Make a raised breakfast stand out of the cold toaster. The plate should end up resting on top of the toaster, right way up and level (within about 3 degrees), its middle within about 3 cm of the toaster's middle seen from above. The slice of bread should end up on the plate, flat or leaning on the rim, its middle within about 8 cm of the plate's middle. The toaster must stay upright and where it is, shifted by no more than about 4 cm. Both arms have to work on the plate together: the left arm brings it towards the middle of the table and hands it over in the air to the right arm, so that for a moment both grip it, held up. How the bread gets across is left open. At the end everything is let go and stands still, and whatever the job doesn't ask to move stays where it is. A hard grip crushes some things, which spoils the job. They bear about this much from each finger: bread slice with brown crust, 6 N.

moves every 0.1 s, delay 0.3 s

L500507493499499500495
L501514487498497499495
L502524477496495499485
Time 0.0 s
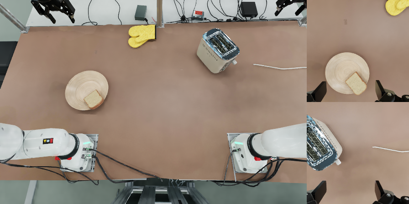C572 R651630397503600494600497496088e640570283 L393625386500600495600500499088e379566272

L503530469495493498489
L504529467496493497491
L504529463497492497488
L503528461497492497488
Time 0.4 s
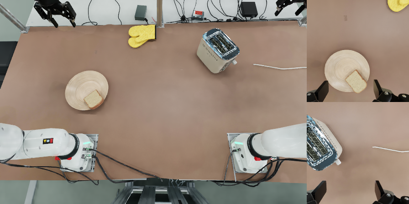C572 R651630397503600494600497496088e640570283 L393630384500600491600500501077e379566272

L502529459497491497488
L502530458497491497488
L502531457497490497488
L503531458497490497490
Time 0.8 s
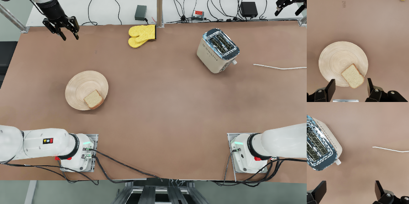C572 R651630397503600494600497496088e640570283 L394641375502599484600499506061e380566268

L503532458497490497488
L503531459497491497488
L503531459497491497489
L503531460497490497488
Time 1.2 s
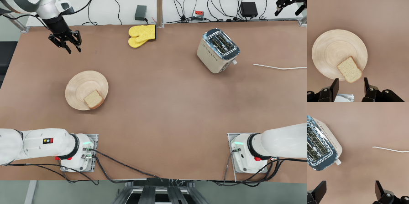C572 R651630397503600494600497496088e640570283 L394651365505597478599498513049e380565263

L503531460497490497488
L503530460497490497488
L503530461497490497489
L504530461497490497489
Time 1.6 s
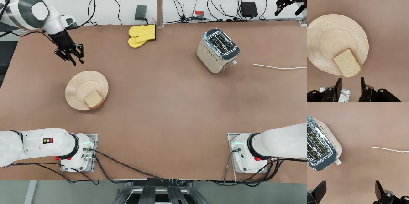C572 R651630397503600494600497496088e640570283 L395662354509596472598497520031e381564259

L504529462498490497490
L503519472499492498500
L502516475500493498490
L502512478500493499490
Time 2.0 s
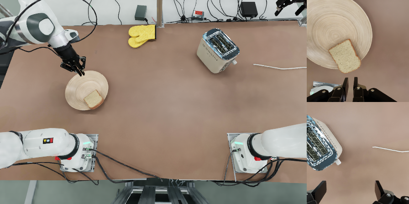C572 R651630397503600494600497496088e640570283 L396673344513593466596496527014e381564256

L503512479500493499491
L503511480500493499500
L503509483501494499500
L502504487502495499500
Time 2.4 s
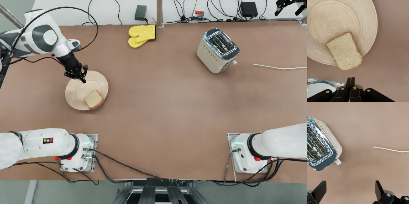C572 R651630397503600494600497496088e640570283 L396680337516592463595496532004e381564255

L502502490502495499490
L502500491502495499495
L502500491502495499496
L502501491502495499500
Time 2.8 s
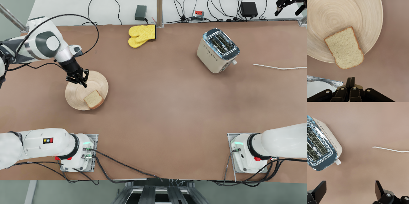C572 R651630397503600494600497496088e640570283 L397685333517591461594497534004e381564255

L502502490502495499500
L502501491502496499500
L502498493503496499500
L502496496503496499500
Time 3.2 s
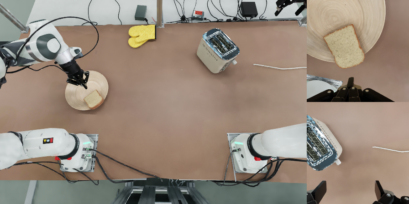C572 R651630397503600494600497496088e640570283 L397686331518590461593497536000e381564255

L501494497503497499500
L501494498503497499500
L501494498503497499500
L501495497503497500500
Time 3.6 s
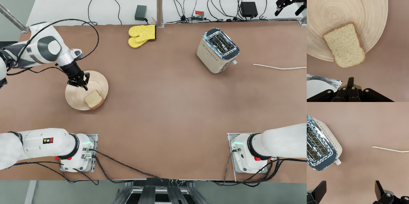C572 R651630397503600494600497496088e640570283 L397688330519590460593497537000e381564254

L500496497
L500498498
hold
hold
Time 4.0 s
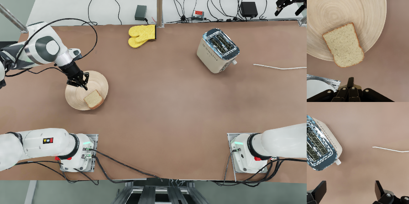C572 R651630397503600494600497496088e640570283 L397687329520590462592495539000e381564252

L501502501
L501502502
L501502502
L501502502
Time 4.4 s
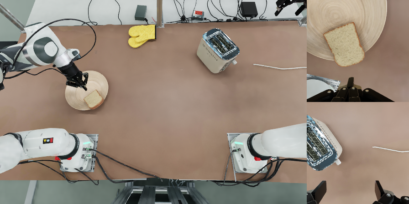C572 R651630397503600494600497496088e640570283 L397686329520591464592495540000e381564249

L501502502
L501502502
L501502502
L501502502
L501502502
L501501502
L501500502
L501499502
L501498501
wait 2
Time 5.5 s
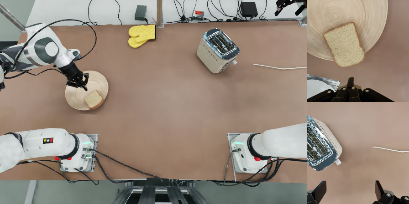C572 R651630397503600494600497496088e640570283 L397687329521591464592495540000e381564250

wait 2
L503506491497498499500
L507513483495495498500
L511522472492492497500
L513530464490490497500
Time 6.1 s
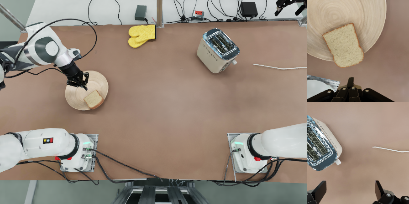C572 R651630397503600494600497496088e640570283 L397686329521591464592495540000e381564251

L514533462489489497500
L514535462490489497500
L514536464490489497500
L514536464491489497500
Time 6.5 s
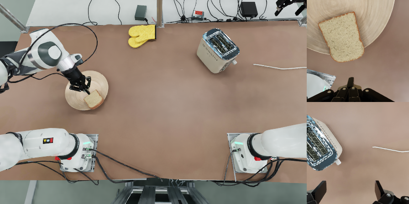C572 R651630397503600494600497496088e640570283 L401691323526587458588496547000e381564253

L511540471492491498500
L508544477494492499500
L504544487497495500500
L500543495
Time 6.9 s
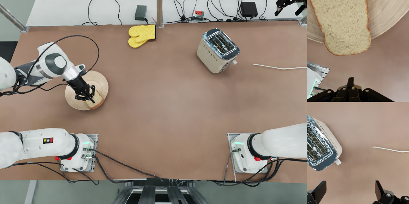C572 R651630397503600494600497496088e640570283 L405701312535581452582498557000e381564258

L494533505
L490524512
L486515519
L481509524501502498500
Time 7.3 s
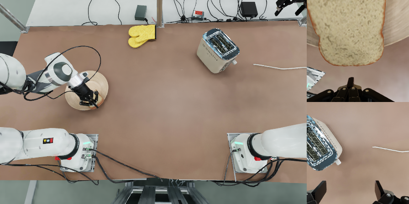C572 R651630397503600494600497496088e640570283 L406713309537579451578501562000e379565267

L476511524501503498500
L472515523501504499500
L472519521500505499500
L472521520500505499500
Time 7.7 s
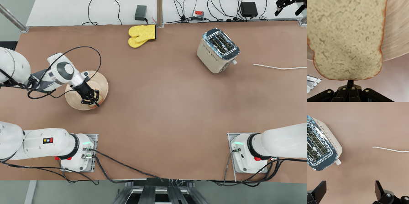C572 R651630397503600494600497496088e640570283 L404717314539579452577501564000e378567276

L473522520500505500500
L473523520501505500500
L474522519501505500500
L475520517501505500500
